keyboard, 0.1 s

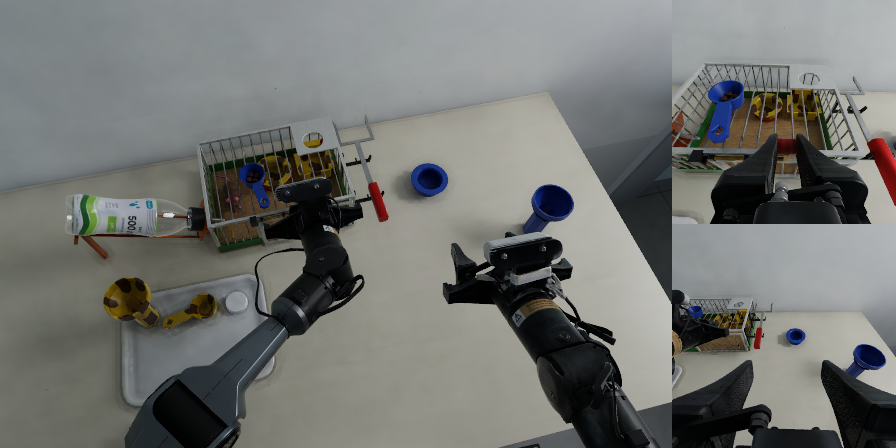R 207 607 287, -18 46 87, 98 -1 21, 75. L -52 731 437, -21 51 83, 97 0 24, 22. Camera 864, 0 88 47, 100 0 0

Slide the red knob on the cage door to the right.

L> d2 f2 s6 k2 x14
